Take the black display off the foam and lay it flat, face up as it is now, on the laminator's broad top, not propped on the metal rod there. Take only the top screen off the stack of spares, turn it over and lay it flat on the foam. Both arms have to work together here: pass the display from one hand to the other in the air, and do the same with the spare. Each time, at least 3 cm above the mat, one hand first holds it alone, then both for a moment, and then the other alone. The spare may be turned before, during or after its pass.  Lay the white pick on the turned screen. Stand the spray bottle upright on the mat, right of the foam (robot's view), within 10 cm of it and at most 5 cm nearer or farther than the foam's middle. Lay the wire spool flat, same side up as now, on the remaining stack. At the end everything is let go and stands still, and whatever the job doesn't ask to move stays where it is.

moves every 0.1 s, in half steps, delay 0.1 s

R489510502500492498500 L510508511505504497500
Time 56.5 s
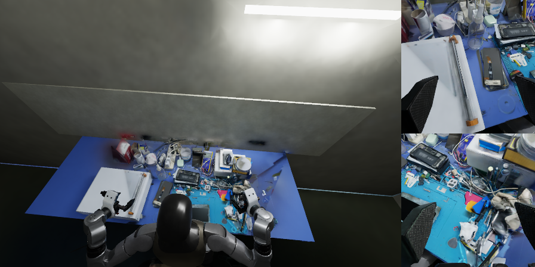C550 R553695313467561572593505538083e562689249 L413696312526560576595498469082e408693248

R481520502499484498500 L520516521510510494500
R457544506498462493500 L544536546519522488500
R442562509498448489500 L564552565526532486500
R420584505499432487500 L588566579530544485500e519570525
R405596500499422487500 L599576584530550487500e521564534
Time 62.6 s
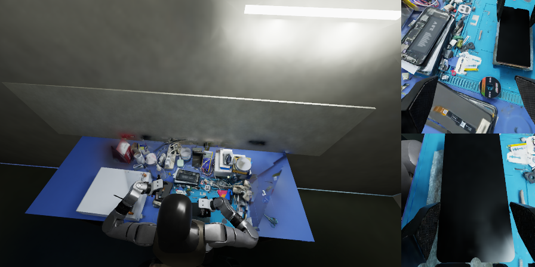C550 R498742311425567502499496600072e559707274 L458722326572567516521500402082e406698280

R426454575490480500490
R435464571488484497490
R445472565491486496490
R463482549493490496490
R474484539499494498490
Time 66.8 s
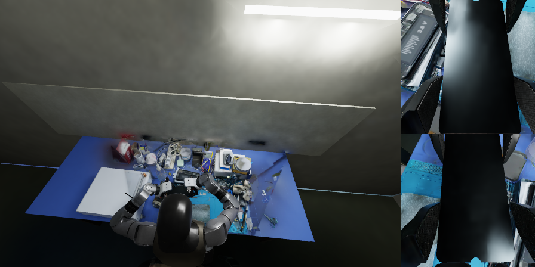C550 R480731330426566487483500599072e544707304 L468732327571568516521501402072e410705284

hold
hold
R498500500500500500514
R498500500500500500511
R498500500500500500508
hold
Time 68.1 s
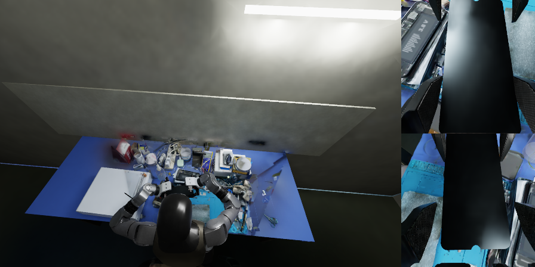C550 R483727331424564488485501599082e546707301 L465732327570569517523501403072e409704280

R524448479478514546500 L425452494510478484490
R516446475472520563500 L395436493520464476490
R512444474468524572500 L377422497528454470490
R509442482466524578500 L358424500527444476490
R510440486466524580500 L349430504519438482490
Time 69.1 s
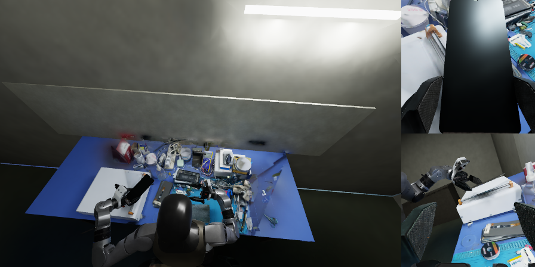C550 R489709323404472508496541591082e543723276 L411718323546561564583495445072e407698253

R508478492484508533500 L353534513489436512490
R504486493491502518500 L386548513495452511490
R500494492496500509500 L414558508498466510490
R499498494 L452554503498482508490
R498500493 L474550496497490503490
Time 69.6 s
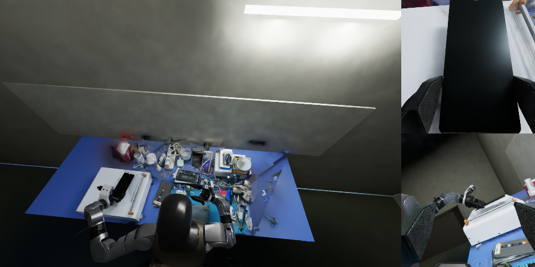C550 R491706323411457516493547588082e540726271 L385727326515566574598499481072e406698257

R498500493 L491532494
R498500493 L493520494
R498500493 L495510495
R499500496 L495508495
L496508493496498501514
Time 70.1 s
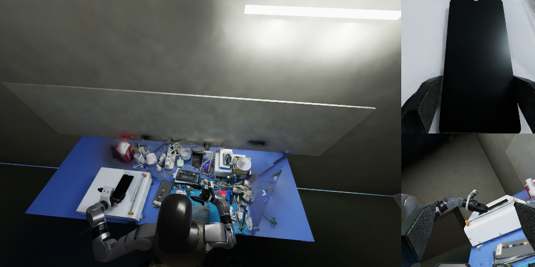C550 R490706322412456516493548588082e540726271 L384730327514566574598500481072e406700258

L496508493496498501510
L496508493496498501508
L496508493
L496508493
L496506493
L497506495
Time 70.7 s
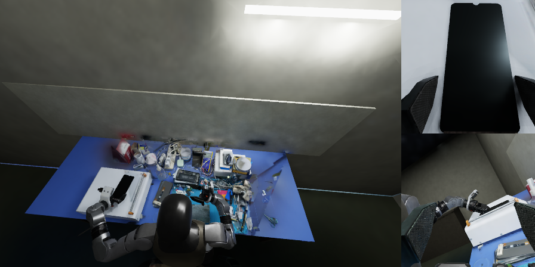C550 R490706322412456516492548588082e540726270 L384730326514566574598501481081e406700257

L497506495
L499506496
L499504496
L499504498
L499504498
L499504498
L499504498
L499498498
L500492498
L502480499
L508466502
L533452510505510497500
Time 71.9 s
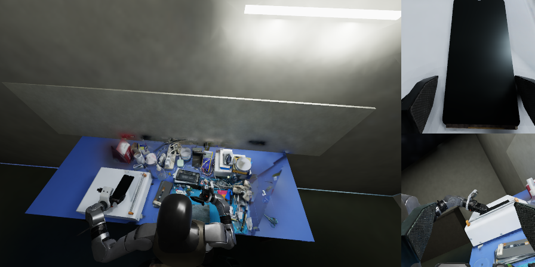C550 R490706322412456516492548588082e540726270 L383730324511570570599500484081e406698257

L557436520511518497500
L596430530514530495500
L622430530514536495500
L647434532514542493500
L657436530514544493500
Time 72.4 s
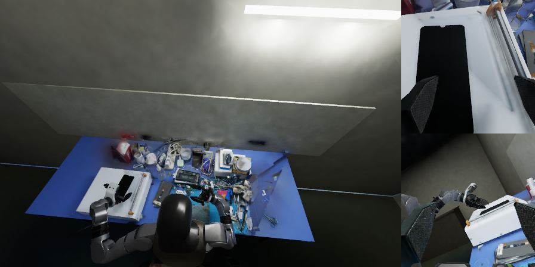C550 R490706322412456516492548588082e540726270 L402720328526567569594497467081e405696258

L662438529514546493500
L661444525512544493500
L644478517503532495500
L629508511494522499500
L596558503482500506500
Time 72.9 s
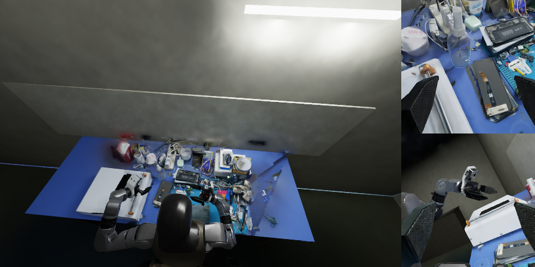C550 R490706322412456516492548588082e540726270 L433711336545561565583498445081e405698268

L572596499474484512500
L547630493467470517500e511524530
L536644488465464518500e513522524
L524622494472464514500
L524600502482470508500
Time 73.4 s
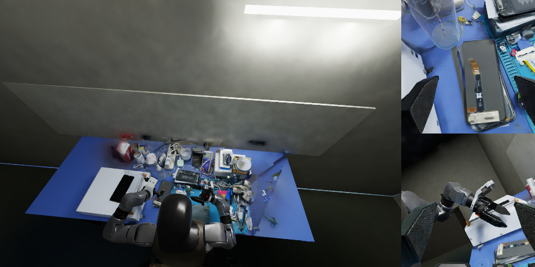C550 R490706322412456516492548588082e540726270 L441738335520580556594501465081e407704276

L516564504491482504500
L511536507498490501500
L505508512
L507496512
L509488513505500495500
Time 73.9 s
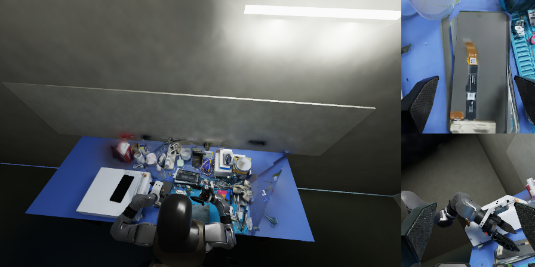C550 R490706322412456516492548588082e540726270 L443749333513585552596502472081e410710278

L509486513505500495500
L509486513505500495500
L511486513505502495500
L508490508505502495500
L505494503
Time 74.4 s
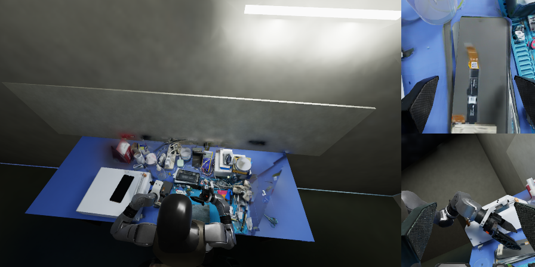C550 R490706322412456516492548588082e540726270 L443748334514584553596502472081e410710278

L501496502
L499494504
L499496504
hold
hold
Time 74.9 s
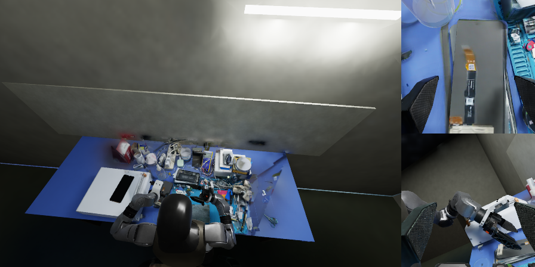C550 R490706322412456516492548588082e540726270 L444747335515583554596501472081e410710277

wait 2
L497506485498502501500
L494512468498506501500
L493518459498508501500
L494518466502510500500
L497518485502506500500
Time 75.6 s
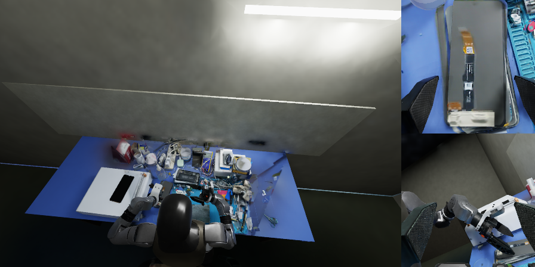C550 R490706322412456516492548588082e540726270 L443750328517584551595501468081e409709273

L497520497
L500520500
L501522496
L501516494
L503512495
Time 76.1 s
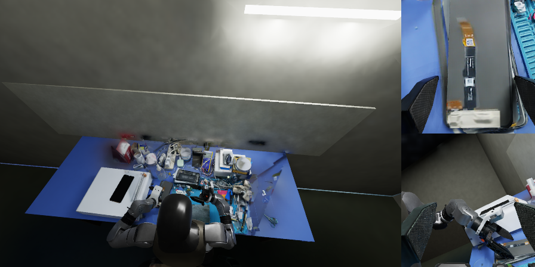C550 R490706322412456516492548588082e540726270 L442753328516584552594502467081e410710270

L503510495
L503508495
L501508494
L501508494
L501508494498500500475
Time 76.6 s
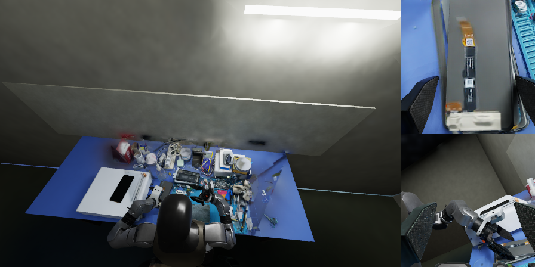C550 R490706322412456516492548588082e540726270 L442753329517583553594502467081e410710270

L499508494498500500475
L497506495498500501486
L498506493497500503489
L496506493497500503489
L496506493498500501489
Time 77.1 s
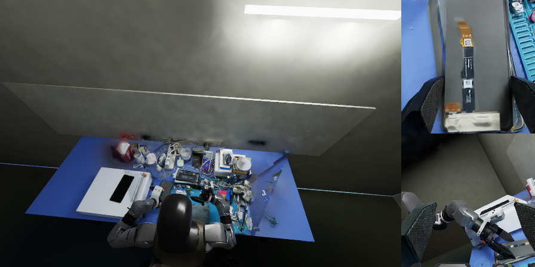C550 R490706322412456516492548588082e540726270 L443754329518583553594501467069e410710270

L498506493
L498506493
L496506493
L498506493
L498506493
L498506493
L498504493
L497504495
L498506493
L497504495
L497504495
L498498493
L498492491
R498500501 L501474488500500500490
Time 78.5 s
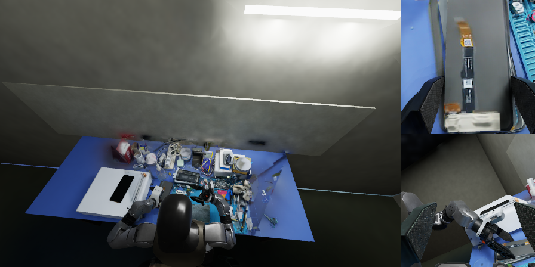C550 R490706322412456516492548588082e540726271 L442753328517583553594502467069e410709268

R498498501 L505458487503500495490
R492494506 L517442488518500478490
R485488511 L526430494531498464490
R477478517 L536426503550496448490
R471474520 L539422516564494440490
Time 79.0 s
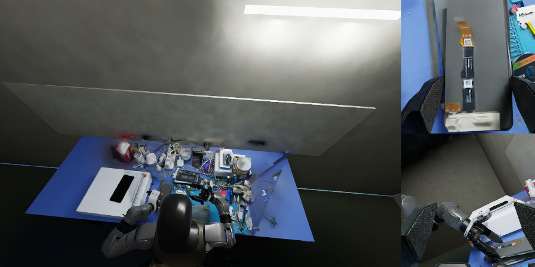C550 R489704324412456517493548588082e539726273 L445747321529576558594487469069e412708257

R470474521 L542424514572494433490
R472478520 L542422514576496432490
R480484514 L550422506570506431490
R485488511 L556420499567514430490
R490494506 L562408501559524428490
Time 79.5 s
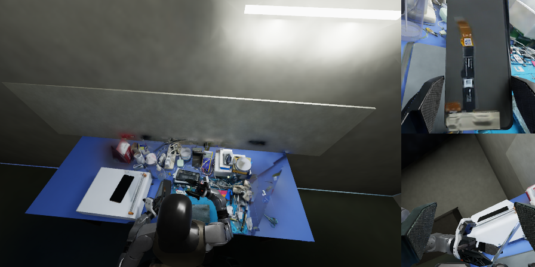C550 R484700328412456516493547588082e537726278 L453736322551524583582458462069e426714240

R493496502 L564400501553532425490
R496498501 L567390502550540424490
L565386502546542421490
L560396500540542428490
L550408498536538437490
